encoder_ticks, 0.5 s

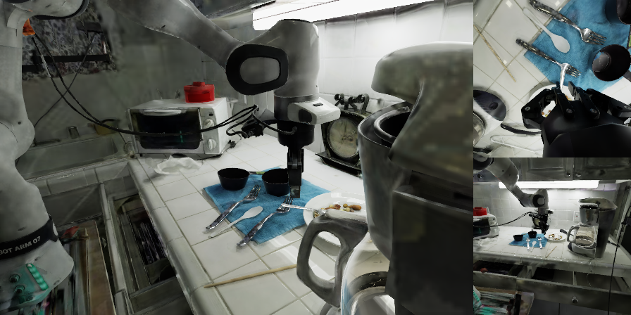R joints -17 18 -12 -110 4 128 16, 548 -283 71, 0 0 -100, 70 71 0, 28. Camera 162 -696 374, 47 81 -36, 85 -52 -7
1858,2257,1917,796,2093,3508,2228,28

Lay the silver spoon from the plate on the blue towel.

1859,2275,1918,789,2099,3532,2233,28
